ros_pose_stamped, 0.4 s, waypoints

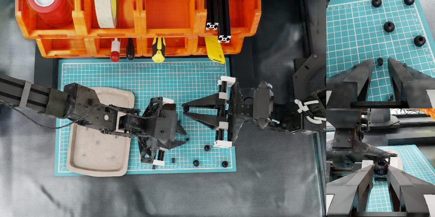R -53 -87 125, 13 99 0, 99 -13 -2, 14. L -107 -76 41, -15 -79 -59, -98 18 1, 14. Camera -176 -5 800, 18 -4 -98, -3 -100 3
right_pose: {position: {x: -0.0528, y: -0.0874, z: 0.1247}, orientation: {x: -0.535, y: -0.462, z: -0.528, w: 0.471}}
right_gripper: {position: 0.0136}
left_pose: {position: {x: -0.1069, y: -0.0762, z: 0.0409}, orientation: {x: 0.572, y: -0.684, z: 0.287, w: 0.351}}
left_gripper: {position: 0.0142}

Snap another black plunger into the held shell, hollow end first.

right_pose: {position: {x: -0.0528, y: -0.0874, z: 0.1242}, orientation: {x: -0.535, y: -0.462, z: -0.528, w: 0.471}}
right_gripper: {position: 0.0000}
left_pose: {position: {x: -0.1088, y: -0.0882, z: 0.0212}, orientation: {x: 0.572, y: -0.684, z: 0.286, w: 0.350}}
left_gripper: {position: 0.0154}
